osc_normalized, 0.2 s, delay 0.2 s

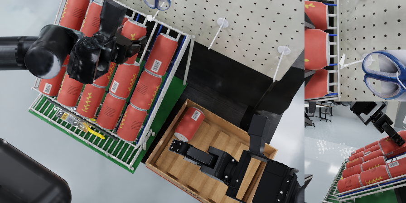R 347 -129 387, 1 90 -43, 21 -42 -88, 77. L 568 141 365, 84 1 -54, 1 -100 1, 64. Camera 140 -177 1111, 35 21 -91, 51 -86 0

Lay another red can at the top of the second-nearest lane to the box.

[-0.002, 0.002, 0.000, 0.000, 0.000, 0.000, -0.46, -0.001, 0.001, 0.009, 0.000, 0.000, 0.000, 0.56]
